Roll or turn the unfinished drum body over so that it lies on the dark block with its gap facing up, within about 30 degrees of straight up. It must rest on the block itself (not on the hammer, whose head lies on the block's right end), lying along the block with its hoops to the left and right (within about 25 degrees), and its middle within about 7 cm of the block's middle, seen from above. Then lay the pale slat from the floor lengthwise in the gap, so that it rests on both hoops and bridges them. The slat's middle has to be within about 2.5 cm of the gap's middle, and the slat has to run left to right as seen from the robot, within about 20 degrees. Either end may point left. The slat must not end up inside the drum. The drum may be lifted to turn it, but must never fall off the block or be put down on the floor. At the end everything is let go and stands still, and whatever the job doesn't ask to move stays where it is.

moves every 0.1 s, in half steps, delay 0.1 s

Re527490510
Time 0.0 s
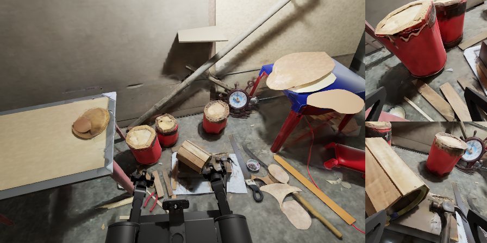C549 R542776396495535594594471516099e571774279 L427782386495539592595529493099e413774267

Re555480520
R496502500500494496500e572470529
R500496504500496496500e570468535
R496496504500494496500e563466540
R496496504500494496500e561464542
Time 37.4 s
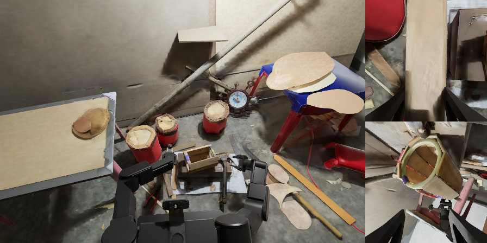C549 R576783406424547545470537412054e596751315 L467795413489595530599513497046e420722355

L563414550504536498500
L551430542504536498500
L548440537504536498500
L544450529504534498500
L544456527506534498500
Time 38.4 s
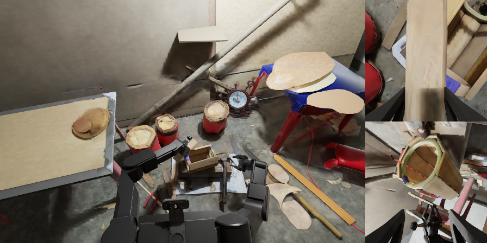C549 R576783406424547545470537412054e596751315 L496776422519594529574506433046e429706362

L541490509508534497500
L541496511508534499500
L543496511508534499500
L541498511508532499500
L533498512508526499500
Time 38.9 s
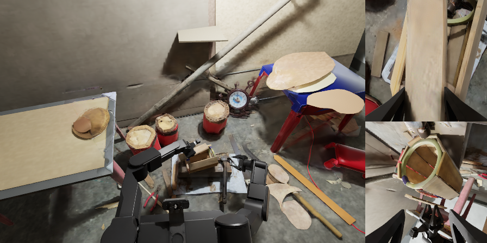C549 R576783406424547545470537412054e596751315 L509779419534591523547506412046e436706363

L523496516508518501500
L517494515508514501500
L515494515506512500500
L513494513506510502500
L511492515506508502500
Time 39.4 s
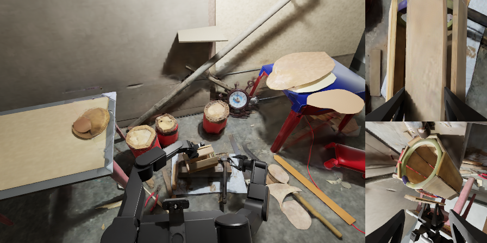C549 R576783406424547545470537412054e596751315 L516781418539590520531507405046e444706363

L511492511504508500500
L511492513506506500500
L509494513506508502500
L507492509504506502500
L503490512
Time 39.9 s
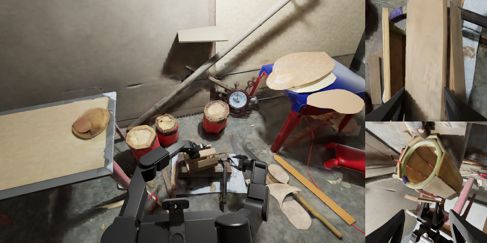C549 R576783406424547545470537412054e596751315 L519782418542589518524508403046e448706363

L499488512
L499488512
L501488510
L501488508
L501488508
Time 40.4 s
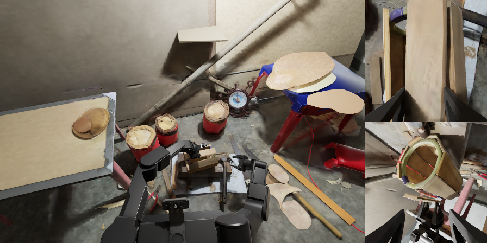C549 R576783406424547545470537412054e596751315 L520782418541589518524509403046e449705363

L499490508
L500494506
hold
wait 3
L500506500
L498510502502500500500
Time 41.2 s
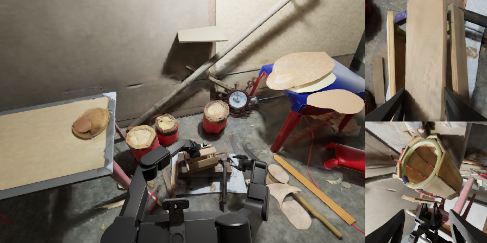C549 R576783406424547545470537412054e596751315 L520781420541589519524510403046e450704363

L498514500
L498518498
L498522498502500500500
L498520496
L499526490
